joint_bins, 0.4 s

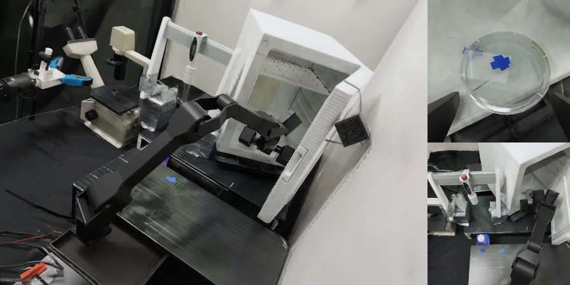R joints -25 134 110 -24 -24 -22, 575 -192 94, 73 10 -68, 12 -99 -2, 85. Camera -313 -328 616, 79 29 -54, 50 -82 28

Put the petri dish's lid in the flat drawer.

128 131 130 129 128 127 250
